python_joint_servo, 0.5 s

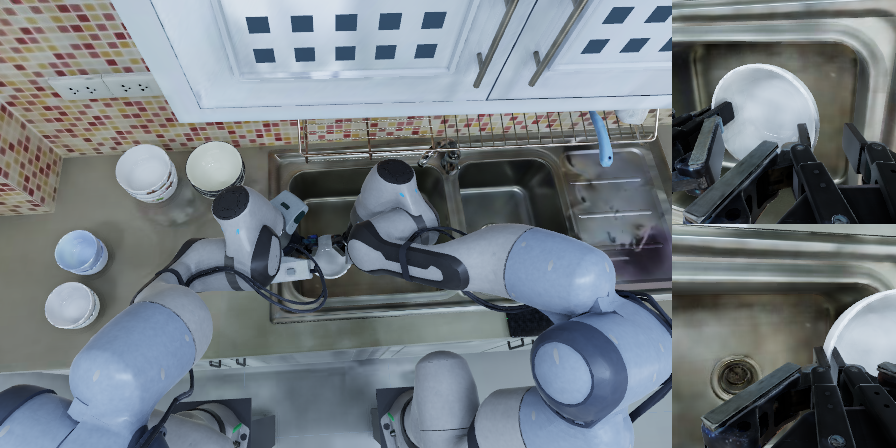R joints 92 -29 -82 -148 -20 135 27, 381 -110 128, -17 22 -96, 0 97 23, 7. L joints -19 -11 -8 -151 -28 144 -6, 378 7 170, 0 -28 -96, 0 96 -28, 32. Camera 58 -53 1210, 35 -2 -93, -6 -100 0
right.servo_j([1.604, -0.509, -1.426, -2.585, -0.357, 2.352, 0.480])
right.gripper.move(0.007)
left.servo_j([-0.340, -0.200, -0.146, -2.627, -0.489, 2.519, -0.105])
left.gripper.move(0.032)

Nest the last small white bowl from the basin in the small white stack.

right.servo_j([1.604, -0.506, -1.422, -2.584, -0.357, 2.347, 0.482])
right.gripper.move(0.000)
left.servo_j([-0.342, -0.114, -0.178, -2.577, -0.363, 2.520, -0.211])
